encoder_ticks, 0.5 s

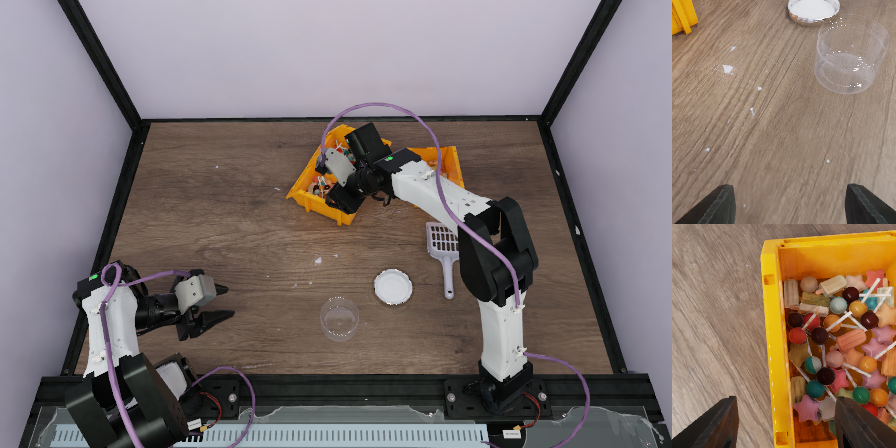R joints 32 116 94 -34 -16 -23, 413 11 115, 29 51 -81, 86 -51 -1, 42. L joints 29 60 35 -80 59 108, 151 223 134, 31 -81 -50, -93 -36 0, 46. Camera -169 5 945, 52 0 -85, 0 -100 -1
2410,3370,3123,1658,1863,1792,42,2373,2732,2441,1143,2716,3274,46

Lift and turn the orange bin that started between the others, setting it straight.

2424,3391,3133,1702,1833,1780,42,2373,2732,2441,1143,2716,3274,45
